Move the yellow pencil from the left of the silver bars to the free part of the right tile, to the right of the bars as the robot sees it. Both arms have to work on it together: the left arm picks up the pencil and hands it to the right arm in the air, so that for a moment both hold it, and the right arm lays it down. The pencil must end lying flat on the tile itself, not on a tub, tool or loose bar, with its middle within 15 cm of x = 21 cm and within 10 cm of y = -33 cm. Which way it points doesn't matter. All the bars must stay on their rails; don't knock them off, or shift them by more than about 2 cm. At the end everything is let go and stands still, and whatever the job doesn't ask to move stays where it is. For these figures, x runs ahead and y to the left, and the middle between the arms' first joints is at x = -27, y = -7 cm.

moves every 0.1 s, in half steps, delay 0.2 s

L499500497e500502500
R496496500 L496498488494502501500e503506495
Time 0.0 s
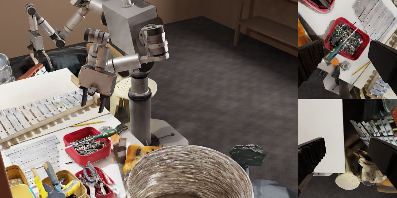C532 R335745769499600500447500585073e364728796 L445712577476596486408482535072e441696621

R496496500 L490494482490502501500e506512494
L485490474486504500500e510516492
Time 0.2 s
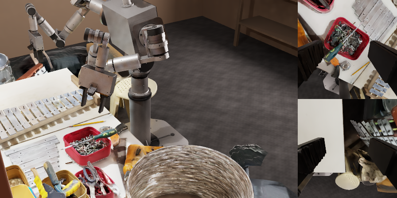C532 R335745769499600500447500585073e364728796 L444711576475596485408482536072e441697621

L479488470482506503500e514520490
L471486468479508503500e516524489
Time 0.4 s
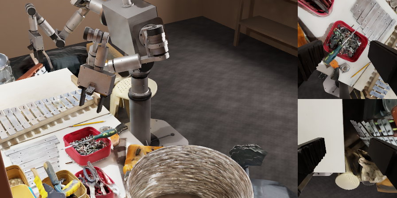C532 R335745769499600500447500585073e364728796 L442710574474595481409483538072e442698620

L464484471479512503500e518526486
L455482477476514504500e521528485
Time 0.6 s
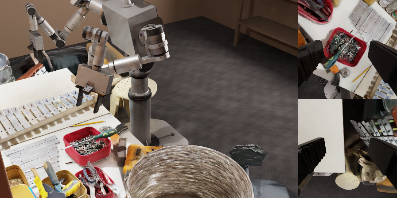C532 R335745769499600500447500585073e364728796 L439709572472593476410484541072e443700620

L448484484476518504500e524532484
L441488496477522502500e528532482
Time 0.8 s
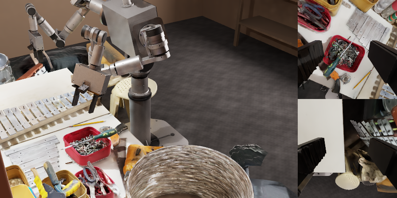C532 R335745769499600500447500585073e364728796 L435707569469590470412485546072e445702618

L438494509481522500500e528532482
L436502526484526499500e529532483
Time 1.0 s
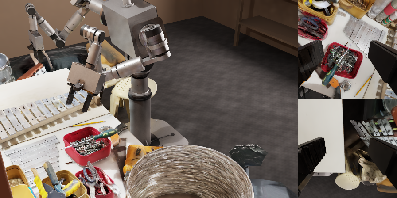C532 R335745769499600500447500585073e364728796 L429705568465587464416488553072e447706617

L434512541487530499500e534534483
L436528557492532495500e536534484
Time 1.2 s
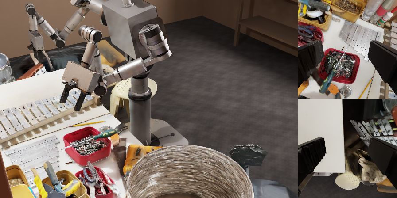C532 R335745769499600500447500585073e364728796 L421704570461584462422491561072e450709615

L446542572494532491500e535532486
L457558584498532487500e536532487
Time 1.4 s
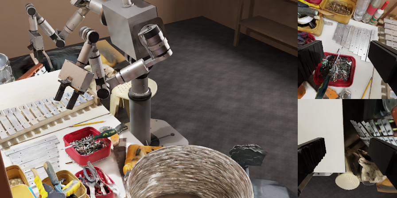C532 R335745769499600500447500585073e364728796 L412706577456583464431495572072e455713613

L471570592502530485500e536530487
L486580598506528483500e537528490
